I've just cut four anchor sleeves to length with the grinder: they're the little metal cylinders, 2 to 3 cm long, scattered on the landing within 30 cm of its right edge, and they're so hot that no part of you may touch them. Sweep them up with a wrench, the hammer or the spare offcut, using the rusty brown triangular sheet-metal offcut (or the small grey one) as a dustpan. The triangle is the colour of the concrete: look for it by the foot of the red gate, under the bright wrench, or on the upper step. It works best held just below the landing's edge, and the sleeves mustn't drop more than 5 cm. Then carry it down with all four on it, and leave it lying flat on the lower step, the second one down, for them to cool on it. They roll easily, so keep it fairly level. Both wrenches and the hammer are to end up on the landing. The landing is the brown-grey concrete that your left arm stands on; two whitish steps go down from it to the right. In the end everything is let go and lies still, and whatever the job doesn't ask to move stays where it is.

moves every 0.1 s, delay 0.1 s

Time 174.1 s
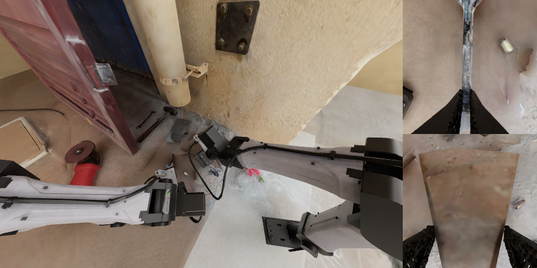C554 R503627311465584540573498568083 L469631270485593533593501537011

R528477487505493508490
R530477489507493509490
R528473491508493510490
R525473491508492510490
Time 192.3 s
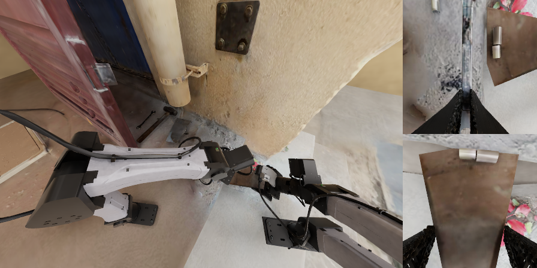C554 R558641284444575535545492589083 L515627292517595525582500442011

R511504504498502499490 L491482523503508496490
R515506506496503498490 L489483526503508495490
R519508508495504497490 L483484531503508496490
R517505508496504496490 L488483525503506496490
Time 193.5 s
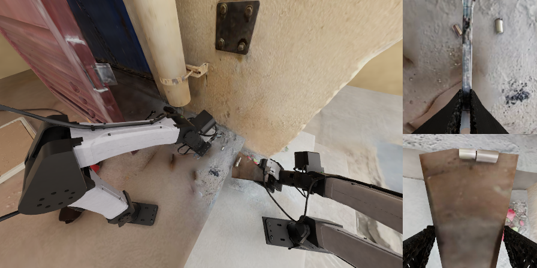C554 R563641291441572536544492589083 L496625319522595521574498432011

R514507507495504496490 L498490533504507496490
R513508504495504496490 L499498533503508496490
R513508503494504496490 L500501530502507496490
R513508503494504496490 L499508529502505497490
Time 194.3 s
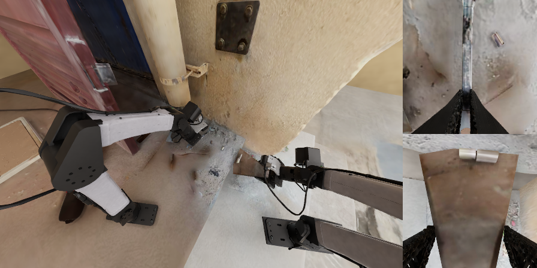C554 R564641295441572537544490589083 L489631332523595520569498428011

R510508497493505496490 L508506512501502497490
R510508497493505496490 L506508511501501497490
R510509497493505496490 L505508510
R510508497493505496490 L506504508
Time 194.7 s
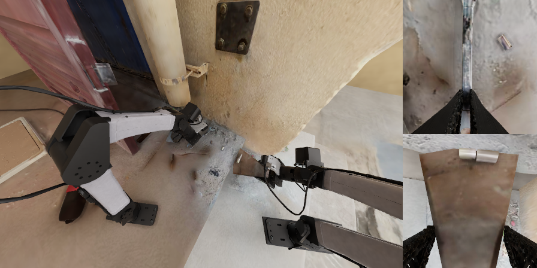C554 R564641295441572537544490589083 L489634334524595521568499427011

R510508497493504496490 L507502505
R510508497493504496490 L506502503
R510508497493504496490 L505499502
R510509496492504496490 L504496502
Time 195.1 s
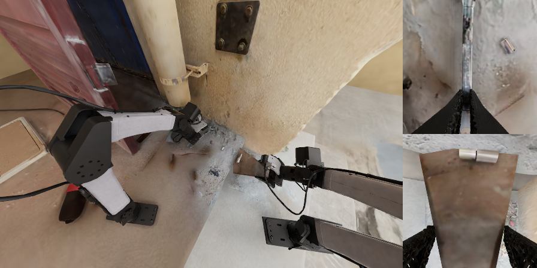C554 R564640295441572537544489589083 L489634335525594522568499427011

R509510495492504496490 L503493502501500499490
R508509495493504497490 L503491502
R507508494494503497490 L503491502
R507508493494503497490 L503492502
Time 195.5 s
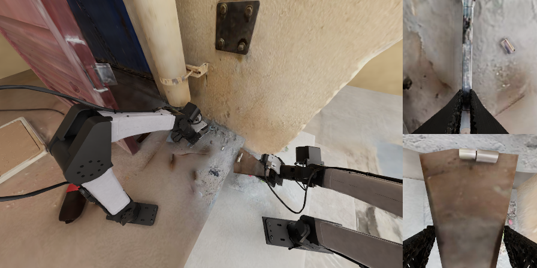C554 R565641296442572538544489589083 L489634335525594522568499427011

R506508493493503497490 L503492502
R506508493493503497490 L503492502
R506508493494503497490 L503492502
R506508493494503497490 L503492502
R506508494494503497490 L503492502
R506508493493503497490 L503492502
R506508493493503497490 L503492502
R506508493493503497490 L503493502
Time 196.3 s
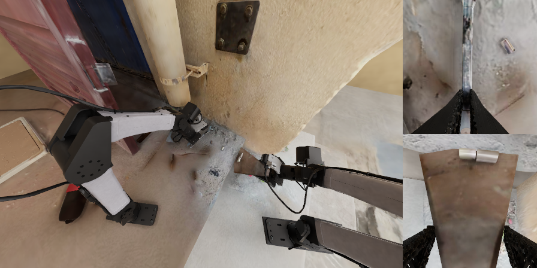C554 R565641296442572538545489589083 L489634336525594522568499427011

R506508494494503497490 L502494501
R506508494494503497490 L501496500
R505507494494503498490 L501496500
R504506495495502498490 L502496500
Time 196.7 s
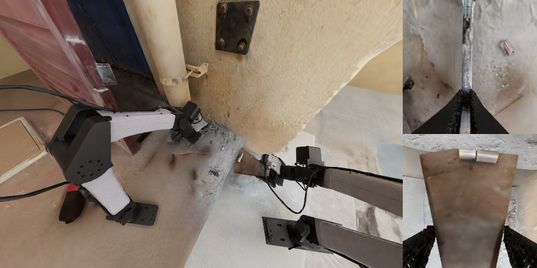C554 R566641296443573537545490589083 L489633336525594522568499427011

R504506495495502498490 L502496501
R504506495495502498490 L501496501
R504506495495502498490 L501496501
R504505496496502498490 L501496501
R504505496496502498490 L501496500
R504505496496502498490 L501496501
R504505496496502499490 L502496500
R503505496496502499490 L501496501
R503505496496502499490 L501496501
R503505496496502498490 L501496501
R503505496496502499490 L502496500
R503505496496502499490 L502496501
R503505496496502499490 L501496501
R503505495495502499490 L503508500500501499490
R503506495495502499490 L506521498499503499490
R503506495495502499490 L507527495500501500490
R504506496495502499490 L508533493
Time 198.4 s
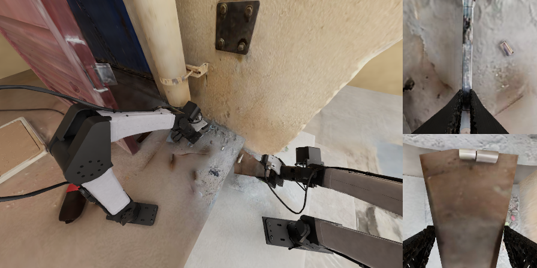C554 R566642295443574536546492589083 L490633337526594523568499426011

R504507496495502499490 L511535485498504500490
R504507496495502499490 L516533481497509500490
R503507496495502499490 L516529480498510499490
R503506496495502499490 L516528480498511499490
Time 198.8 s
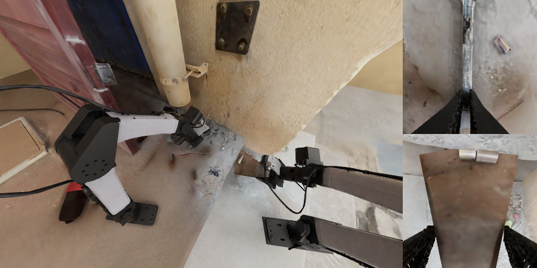C554 R566643294443575534546494588083 L493639333527594521564499423011

R503506496495502499490 L515520480500508499490
R503506496495502499490 L516512481502505499490
R502506496496502499490 L519509476502503499490
R502506496496502499490 L520508473502502499490
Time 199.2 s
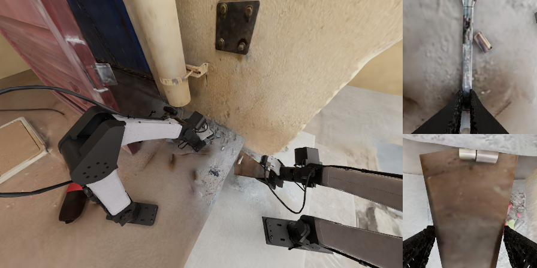C554 R566644294443575533546496589083 L497642327529594519558499418011

R502505496496502499490 L520506471501498499490
R502506495496502500490 L518506469500495500490
R502505496496502499490 L518507469500489500491
R502504496496501499490 L517507470500484500490
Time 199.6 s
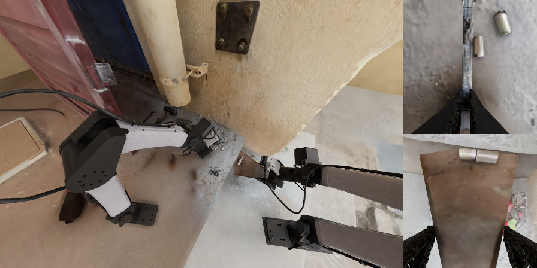C554 R566645293443576532547497588083 L505642319530593520557499418011

R502504497497501499490 L517509472499481502490
R502504497497501499490 L517512475499480503490
R502503497497501499490 L509512485499483503491
R502503497497501499490 L508511490500484504491
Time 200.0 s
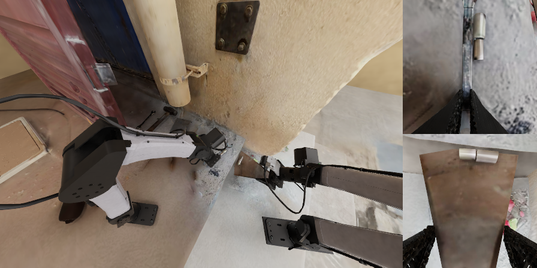C554 R566645293443576532547497588083 L513641309529593522566497425011

R502503497497501499490 L506511493500485504491
R502503497497501499490 L507511491501486504491
R502503497497501499490 L504511492501489504491
R502503497497501499490 L501512494501490505491
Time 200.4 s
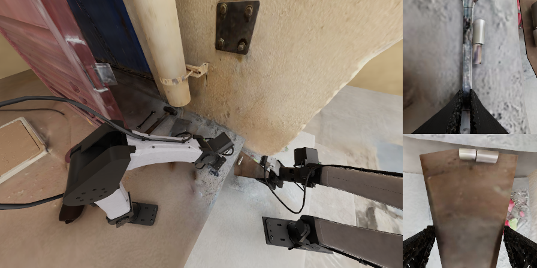C554 R566645293443576532547497588083 L516641306527593524573496432011

R502502497 L500512497501491505491
R501502497 L501512497501492505490
R501501498 L501512495501493505490
L500512496501494505491
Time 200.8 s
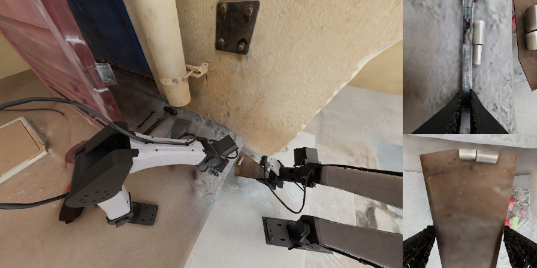C554 R567646293444577531547498588083 L519640305526593525577496436011

L497512498502495505491
L495512501502496505491
L492512500502497505490
L490510499502498504490
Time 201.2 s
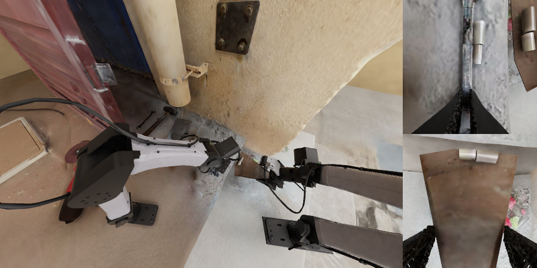C554 R567646293444577531547499588083 L519640304525594525578496437011

L490510498502498504491
L490511498502498504491
L490511499502498504491
L491510499502498504491
L491509499502498504491
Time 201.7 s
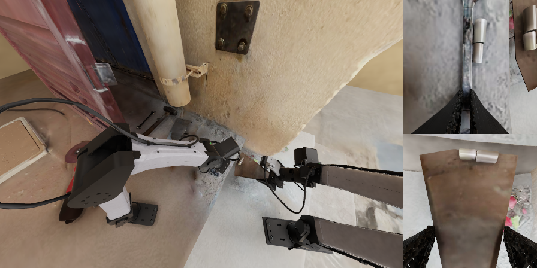C554 R567646293444577531547499588083 L519641303524594525578497437011

L491509499502498504491
L491510499502498504491
L491510499502498504491
L491509499502498504491
L491509499502498504491
L491509499502498504491
L491510499502498504491
L491509499502498504491
L492509499502498503491
L493508499501498503491
L493508499501498503491
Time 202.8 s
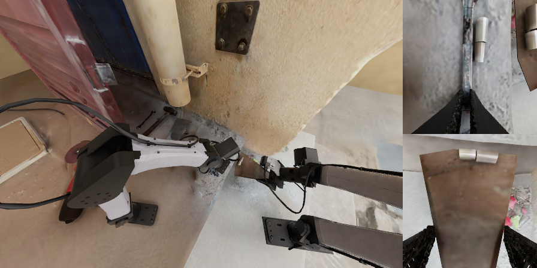C554 R567646293444577531547499588083 L519641304524594526578498438011

L493508499501498503491
L493508499501498503491
L493508499501498503491
L493508499501498503491
L493508499501499503491
L494507499
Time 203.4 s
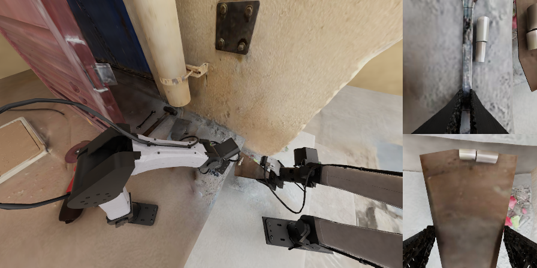C554 R567646293444577531547499588083 L519641304523593527578499438011

L494507499
L494506499
L494506499
L494506499
L494506499
L494506499
L494506499
L494505499
L494505498
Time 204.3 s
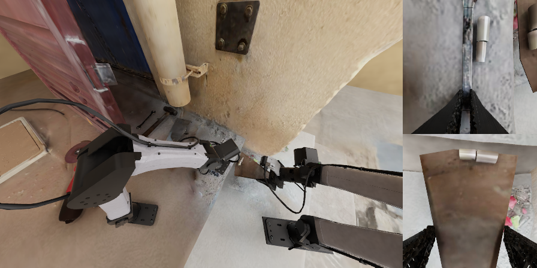C554 R567646293444577531547499588083 L519641304523593528579499438011

L495505499
L495505499
L495505499
L495505499
L495505499
L496505499
L496505499
L496505499
L496505499
L496505499
R499495503502500499490 L496505499
R499490506504500499490 L496505499
R497490504504500499490 L496504499
R496490503504500498490 L496505499
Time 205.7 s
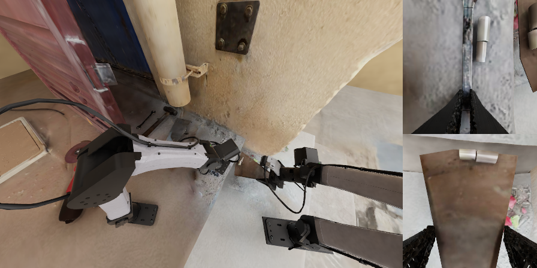C554 R567645293445577532548498588083 L519641304523593528579499438011

R496493500503499498490 L496505499
R494496497 L496505499
R495498496 L496505499
R496499496 L496505499
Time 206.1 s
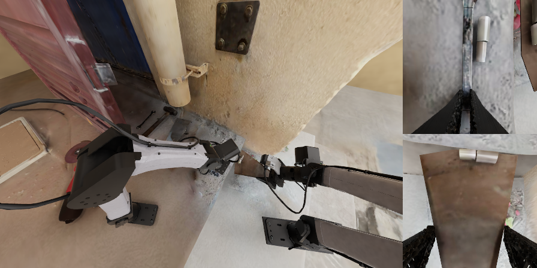C554 R567643294445577533548496588083 L519641304523593528579499438011

R498501496 L496505499
R499503497500499500490 L496504499
R498503497 L496505498
R498502497 L496505498
R497502497 L496505499
R498502497 L496504499
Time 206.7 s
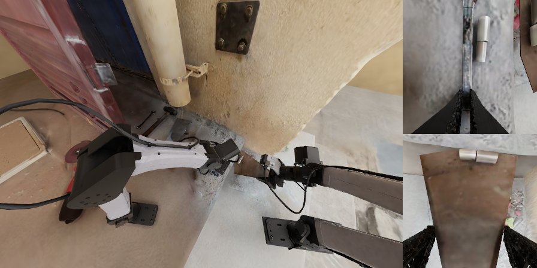C554 R566643294445577533548496588083 L519641304523593528579499438011

R497502497 L496505499
R497502497 L496505499
R497502497 L496505499
R498502497 L496505499
R498502497 L496504498
R498502497 L496505498
R497502497 L496505499
R498502497 L496505499
R498502497 L496505499
R499503497 L496505498
R498503497499499500490 L496505499
R498503497 L496505499
R498503497 L496505499
R499502498 L496504498
R499502498 L496504498
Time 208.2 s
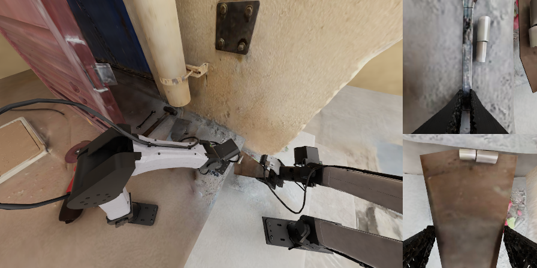C554 R566644294445577532548497588083 L519641304523593528579499438011

R499502498 L496505499
R499501498 L496505499
R499501498 L496505499
R498501498 L496504498
R498501499 L496505498
R498501499 L496505498
L496505499
L496505499
L496505499
L496505499
R499501498 L496504499
R498501498 L496505498
R497501498500498500490 L495506498
R497501498 L498506500499499502491
R497501498 L501505502500498501491
R498501498 L506505501501497500491
R498501498 L510505500501496499491
R498501498 L513507495501493501491
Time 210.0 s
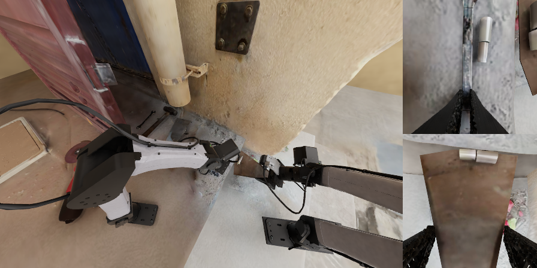C554 R566644293445577532548497588083 L518641304523593529580499440011

R498501498 L515508489499491502491
R498501498 L521508485499491502490
R498501498 L524509483497491500490
R499501498 L527509482496492499490
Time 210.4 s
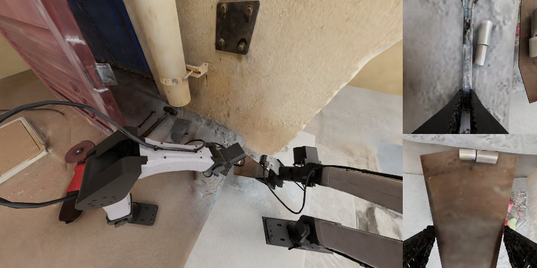C554 R566644293445577532547497588083 L521641303516592535585505448011

R499501498 L529509480495494498490
R499501498 L530509478495497498490
R499501498 L530509477495499498490
R499501498 L532508474494504498490
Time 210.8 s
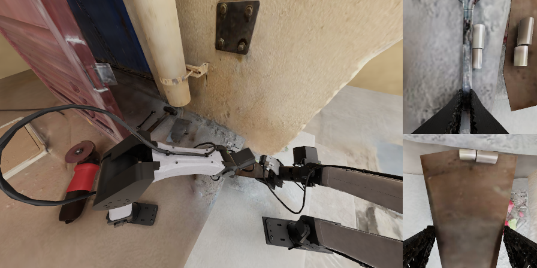C554 R566644293445577532547497588083 L526641301513591538589507455011

R500501498 L533507472492509498490
R500501498 L534506471492510497490
R500501498 L533506470491511497490
R500501498 L532505472493508497490
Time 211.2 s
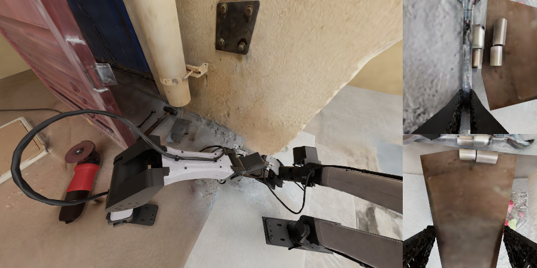C554 R566644293445577532547497588083 L532641297515591538588506452011

R500501498 L529504476494505498490
R500501498 L524504480494504498490
L518504483494503498490
L515503485494503497490
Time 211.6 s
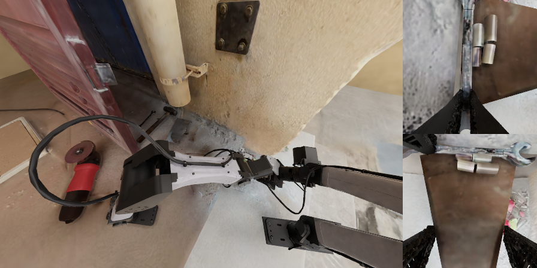C554 R566644293445577531547498588083 L536642295514592537586507450011

L514503486494503497490
L516495487494505495491
L518488487494506494491
L514476488493506494491
L509464490493506493491
L496463497492506494491
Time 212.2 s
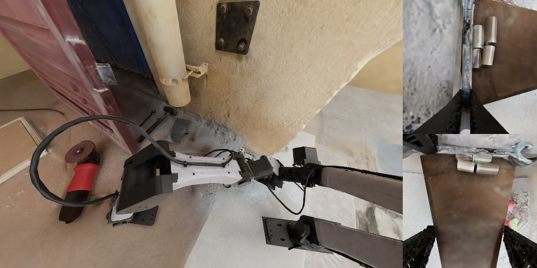C554 R566644293445577531547498588083 L536642294514592536586506450011

L484462505493505494491
L483465509495504494491
L481470517498503493491
L483475520499504492491
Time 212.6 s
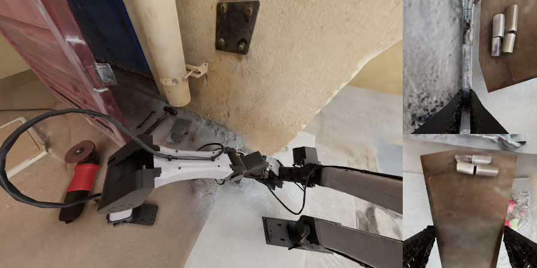C554 R566644293445577531547498588083 L528639295512595530586505449011

L488477517499505491491
L492481520500505489491
L493486520501505488490
L501485515501505488491
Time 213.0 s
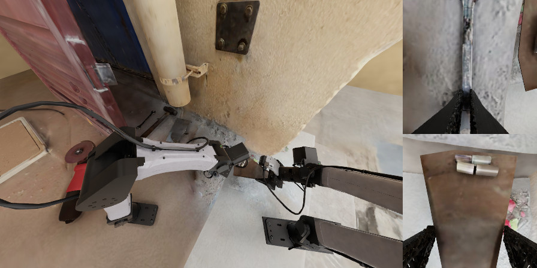C554 R566644293445577531547498588083 L516639301511595529586506449011

L508492510500504490490
L514498505499504492490
L515503503499504493490
L514504503499504494490
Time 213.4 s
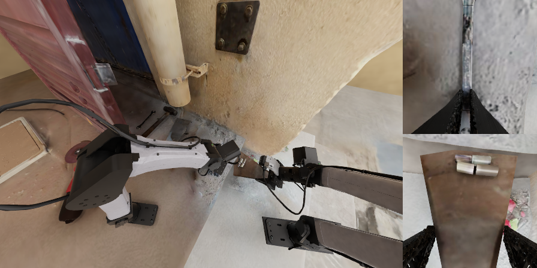C554 R566644293445577531547498588083 L513641303512595530586505449011

L513507503499504494491
L512510502498504495491
L512512502498504495491
L512512502498504495491
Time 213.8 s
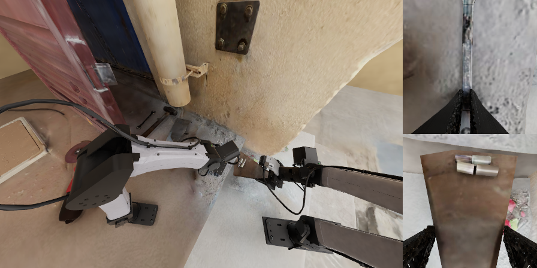C554 R566644293445577531547498588083 L513641303513595530585505448011

L512512502498504495491
L512509503499504495491
L512505503500503495491
L512503504500503495491
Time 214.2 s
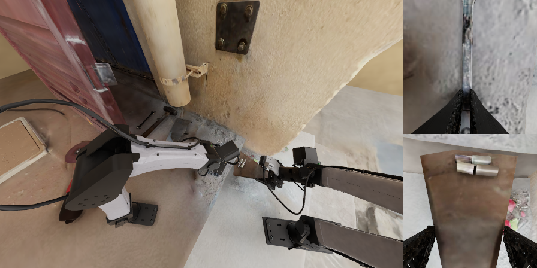C554 R566644293445577531547498588083 L513641303513594530585505448011

L512500504500502494490
L513499504500502494490
L512500503500503494490
L512500503500503494490
L512500503500502494490
L512500503500502495490
L512500503500502495490
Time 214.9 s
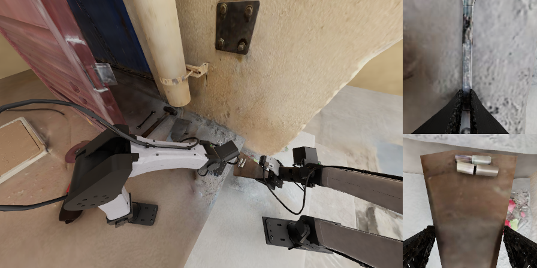C554 R565644293445577531546498589083 L513641303514594530585504448011

L512500504500502495490
L512500503500502495490
L512500503500502495490
L512500504500502495490
L512500503500502495490
L512500503500502495490
L512500503500502495490
L512500504500502495490
R501499500501500501490 L512500503500502495514
R502497499501501502490 L512500503500502495509
R503496498502501504490 L512500504500502495526
R505495497503502505490 L512500502499503495518
R509494494503505504490 L510487502499503495515
